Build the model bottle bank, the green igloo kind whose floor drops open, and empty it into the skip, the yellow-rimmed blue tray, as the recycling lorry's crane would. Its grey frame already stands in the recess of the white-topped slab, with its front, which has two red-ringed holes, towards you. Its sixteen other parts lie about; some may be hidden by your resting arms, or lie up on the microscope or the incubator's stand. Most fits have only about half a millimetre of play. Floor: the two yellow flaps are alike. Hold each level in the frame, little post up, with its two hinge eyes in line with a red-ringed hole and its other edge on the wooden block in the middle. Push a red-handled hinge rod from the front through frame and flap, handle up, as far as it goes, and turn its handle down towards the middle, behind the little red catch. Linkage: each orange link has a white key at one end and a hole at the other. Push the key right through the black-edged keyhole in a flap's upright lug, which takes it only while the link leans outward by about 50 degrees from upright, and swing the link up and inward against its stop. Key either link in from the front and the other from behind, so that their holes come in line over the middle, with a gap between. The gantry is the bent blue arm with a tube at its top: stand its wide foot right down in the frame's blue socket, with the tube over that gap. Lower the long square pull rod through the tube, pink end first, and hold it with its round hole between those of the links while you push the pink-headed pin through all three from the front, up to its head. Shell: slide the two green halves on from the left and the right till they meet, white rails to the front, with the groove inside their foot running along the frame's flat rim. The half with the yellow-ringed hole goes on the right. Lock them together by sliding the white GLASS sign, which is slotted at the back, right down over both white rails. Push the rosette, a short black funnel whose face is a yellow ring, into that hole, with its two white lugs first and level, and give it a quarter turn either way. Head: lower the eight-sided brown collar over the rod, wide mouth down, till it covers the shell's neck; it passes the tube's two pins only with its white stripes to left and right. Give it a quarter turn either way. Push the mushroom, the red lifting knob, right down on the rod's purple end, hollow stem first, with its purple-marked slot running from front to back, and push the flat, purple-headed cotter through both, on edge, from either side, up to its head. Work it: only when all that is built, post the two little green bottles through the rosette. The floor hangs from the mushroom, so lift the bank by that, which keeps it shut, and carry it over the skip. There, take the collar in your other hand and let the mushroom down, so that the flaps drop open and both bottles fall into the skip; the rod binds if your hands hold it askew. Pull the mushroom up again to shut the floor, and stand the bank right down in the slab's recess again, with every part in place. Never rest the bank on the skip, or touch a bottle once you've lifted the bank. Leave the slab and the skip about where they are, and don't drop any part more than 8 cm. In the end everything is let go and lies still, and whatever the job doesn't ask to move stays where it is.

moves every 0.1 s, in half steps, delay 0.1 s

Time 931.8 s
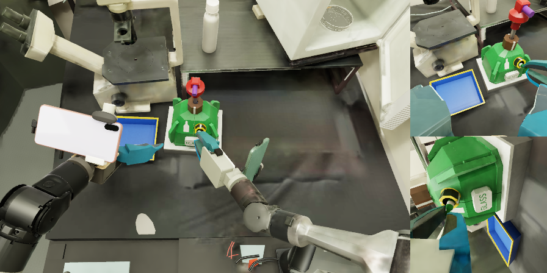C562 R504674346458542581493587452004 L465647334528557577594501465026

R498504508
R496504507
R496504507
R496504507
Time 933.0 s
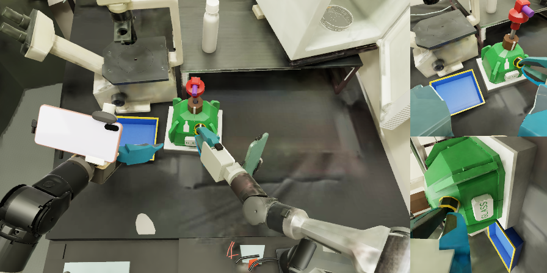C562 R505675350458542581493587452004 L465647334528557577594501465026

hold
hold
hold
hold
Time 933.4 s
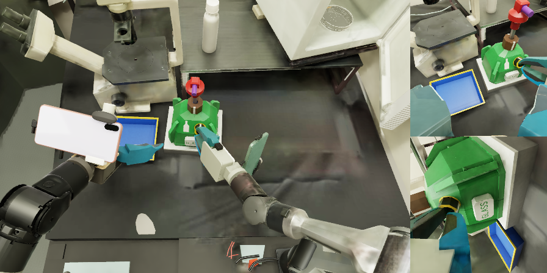C562 R504675350458541581493587452004 L465647334528557577594501465026

hold
R500502500500500500514
R500502500500500500513
R502504501500502500508
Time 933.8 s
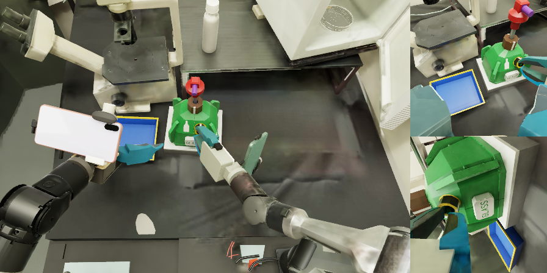C562 R504675350457541580494588452012 L465647334528557577594501465026

R507510500
R507508500
R507508500
R507508500
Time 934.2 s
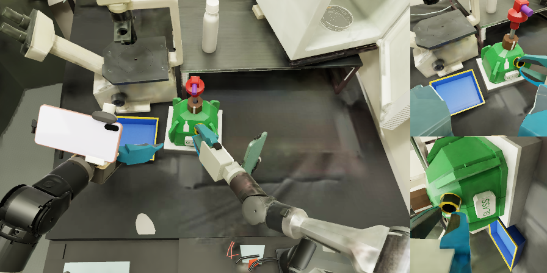C562 R503674350457540581493588452015 L465647334528557577594501465026

R507508500
R507508500
R507508500
R504508500
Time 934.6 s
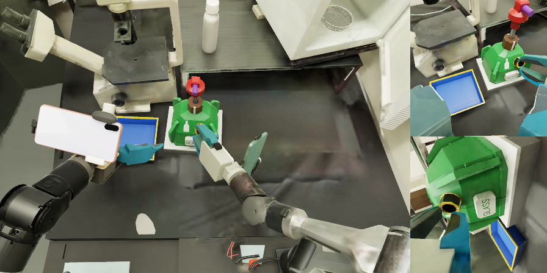C562 R504674350457540581493588452015 L465647334528557577594501465026

R504508500
R504508500
R504508500
R504508500
R504506500
R504508500
R504508500
R504508500
R504508500
R504508500
R504506500
R504506500
R504506500
R504506500
R504506500
R504506500
R504506500
R504506500
R504506500
R504506500
R504506500
R504506500
R504506500
R504506500
R504506500
R504506500
R504506500
R504504500
R504504500
R504504500
R504504500
R504506500
R504504500
R504504500
R504506500
R504504500
R504506500
R504506500
R504506500
R504504500
R504504500
R504506500
R504506500
R504504500
R504504500
R504506500
R504506500
R504504500
R506502494
R510500487
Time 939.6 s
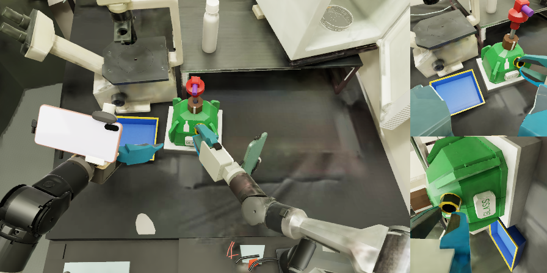C562 R503674350457540581493588453015 L465647334528557577594501465026

R512496481
R514494478
R511484479
R499472483504496505500
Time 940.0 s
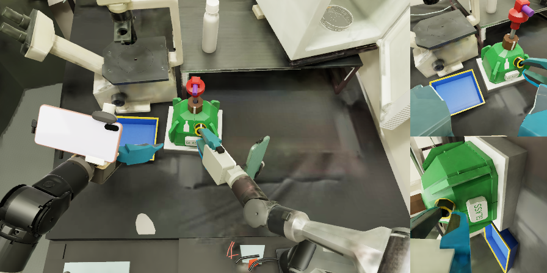C562 R507678348461544581495586450016 L465647334528557577594501465026

R492460483506496506500
R487454483507494507500
R488454481507494507500
R488454481507494507500
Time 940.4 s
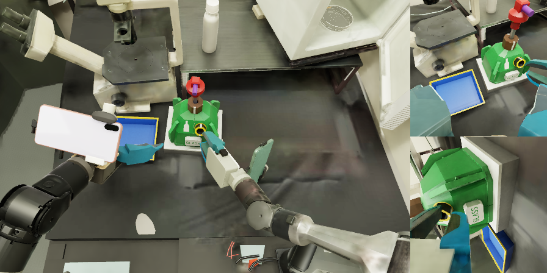C562 R509678347462545580495586449016 L465647334528557577594501465026

R486456484507494507500
R486458489507494507500
R485460493507494507500
R484460495507494507500
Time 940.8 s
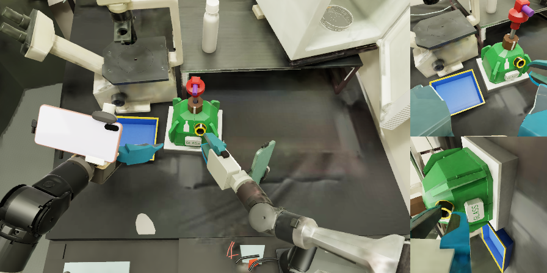C562 R510677345461546580495586449016 L465647334528557577594501465025

R483462494507494507500
R481462493507494507500
R481462493507494507500
R481462493507494507500
R483462494507494507500
R483462494507496507500
R483462494507496507500
R483462494507494507500
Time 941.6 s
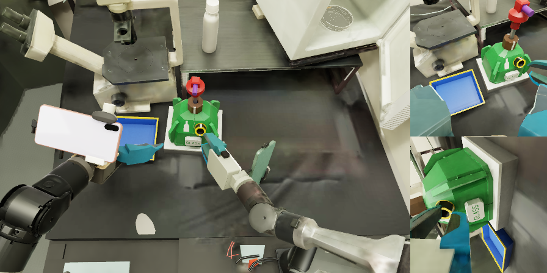C562 R510677345462546580495586449016 L465647334528557577594501465025

R483462497507494507500
R482462496507494507500
R480462495507494507500
R500500500500500500500
hold
R498494499
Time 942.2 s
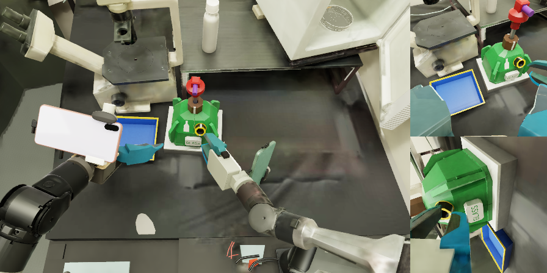C562 R511679345463547580495585448016 L465647334528557577594501465025

R489482498
R485474498504496505500
R485474498504496505500
R485474498506496506500
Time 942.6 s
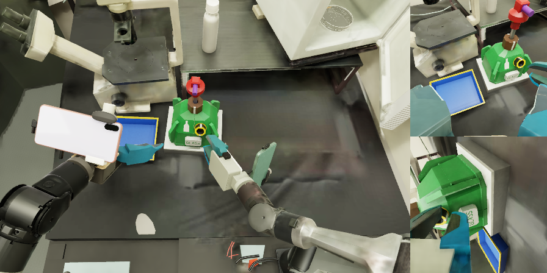C562 R512681345464548580496585447016 L465647334528557577594501465025

R487478499505496503500
R493490500502498501500
R497494501
R494490499
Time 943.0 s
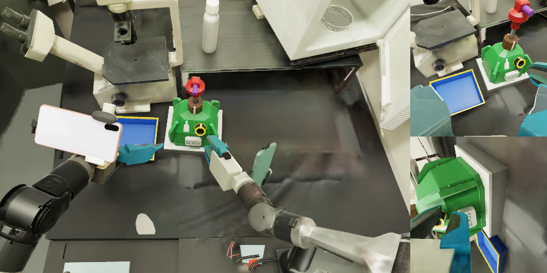C562 R513682345466549580496584446016 L465647334528557577594501465025

R488482497502496504500
R482474498504496505500
R479472499506496506500
R478470498506494506500
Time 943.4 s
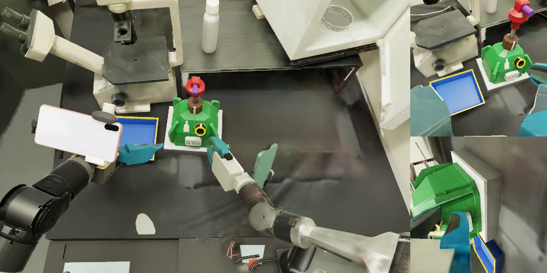C562 R515684345467551580497584445016 L465647334528557577594501465025

R478468498506494506500
R478468498506494506500
R478468498507494507500
R478466498506494509500
R478466498505494508500
R478468498506494506500
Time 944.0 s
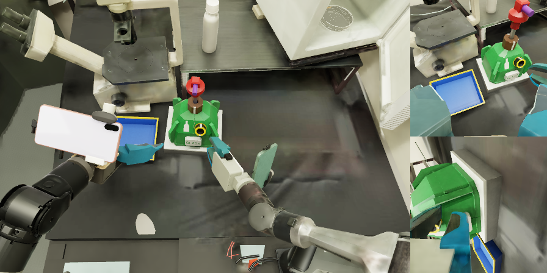C562 R515684345467551580497584445016 L465647334528557577594501465025

R478468498506494506500
R478468498505494508500
R478468498505494508500
R480454487508494510500 L537528493508512498500
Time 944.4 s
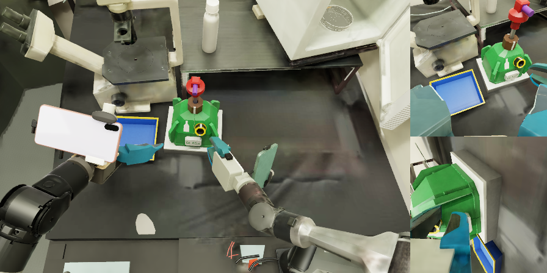C562 R515684346468551580497584445016 L465647334528557577594501465025

R484440476510494511500 L575554485514524497500
R488428469513494513500 L578580480522526495500
R497426467517496515500 L563592478528524493500
R496418476514498527508 L531570488536514487506
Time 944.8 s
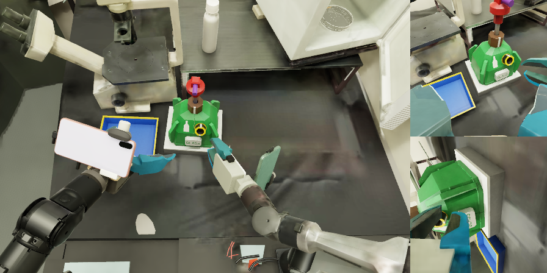C562 R515680343466549581495585447016 L473655332537550578590502456025

R493410484511498540508 L511542497541506483506
R489390484506498560512 L516498517539502479505
R485410486505496550508 L513482517527502483500
R481436488504494531500 L509480512515500491500
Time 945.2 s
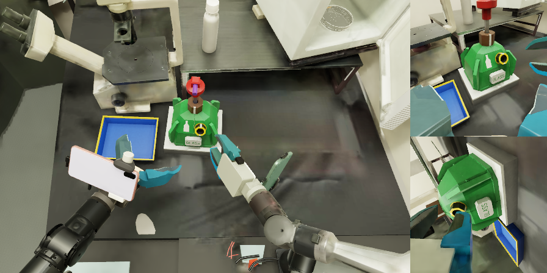C562 R517671341460539583478584450029 L477662332545530584588504452032

R480458490505492515500 L504498505
R480464490505492510500 L502516501
R482462491506492509500 L500520500
R482462491506492509500 L500520500
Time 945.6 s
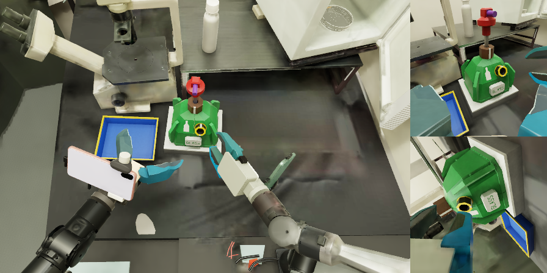C562 R517669340458537583473582449030 L478658333546523586588504452032

R482462491506492509500 L500520500
R482462491506492509500 L501520498
R482462491506494509500 L503520499
R482462491506494509500 L503520499
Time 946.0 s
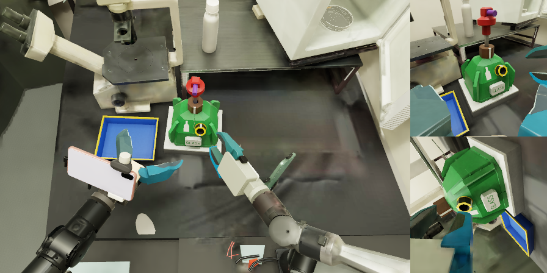C562 R517669340458537582472581449030 L478658333546523586588504452032

R482462491507494507500 L502518501
R484462492507494507500 L500518500
R485462493509494508500 L501518498
R485462493509494508500 L503518499
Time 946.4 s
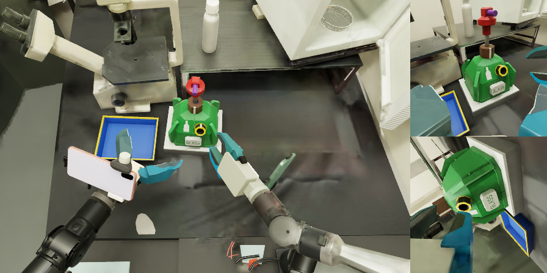C562 R517669340457538582473581449030 L478658333546523586588504452032

R500500500500500500500 L500500500500500500500
hold
R497494498
R492484498 L503504499
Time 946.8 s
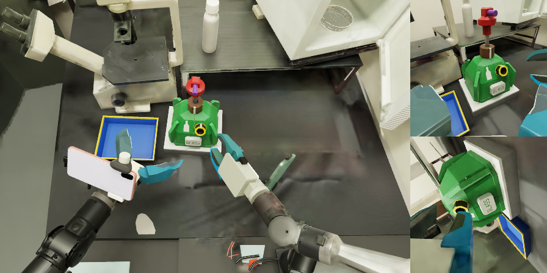C562 R518672340459540582473581448030 L478658333545523586588504452032

R489476498505496503500 L503504499
R488472497507496504500 L502504501
R488480497505496503500 L500504500
R494492499501498503500
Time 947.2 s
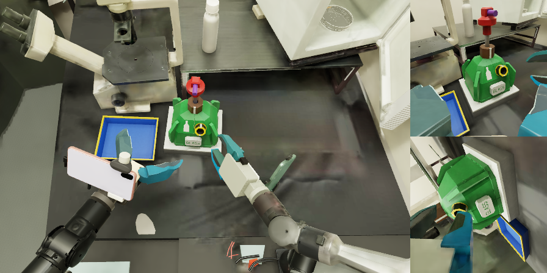C562 R518673340460540582474581447030 L478658333545523586588504452032

R495496497501500503500
R492490498 L502504501
R489482498502498504500 L502504501
R485474498504496505500
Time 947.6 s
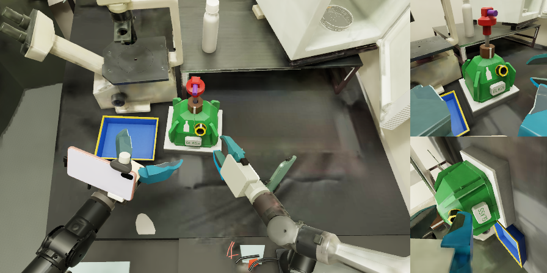C562 R520675340462543582474581447030 L478658333545523586588504452032

R483472497506494506500
R480470495506494506500
R480470495506494506500
R480470495506494506500
R482470496506494506500
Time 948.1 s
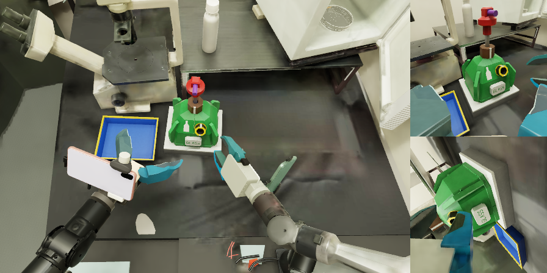C562 R520676341463543582474580446030 L477658333545523586588504453032

R480470497506494506500
R480470497506494506500
R480470495506494506500
R480470495506494506500
R480470495506494506500
R480468497506494506500
R480468497506494506500
R479468496506494506500
R479468496506492506500
R479468496507492507500
R477468495507492507500
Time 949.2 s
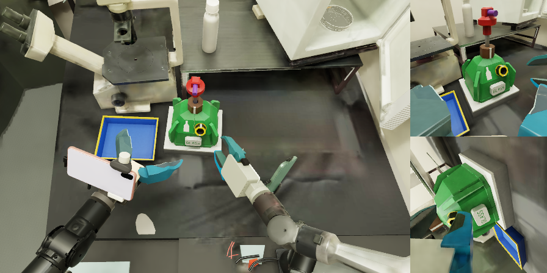C562 R521676341463544582474580446030 L477658333545523586588504453032

R476468493507492507500
R478470494505494508500
R480470495506494506500
R482470496506494506500
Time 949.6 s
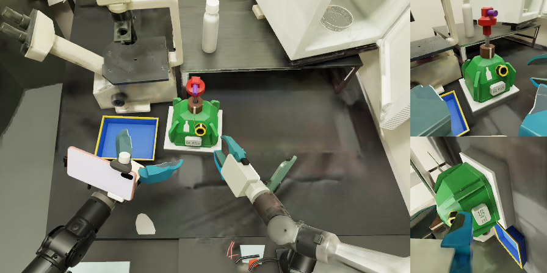C562 R520676341463543582474580446030 L477658333545523586588504453032

R480470495506494506500
R480470495506494506500
R480470495506494506500
R482470496506494506500
R482468496506494506500
R480468495506494506500
R478468494506494506500
R479468496506494506500
R480466497507494507500
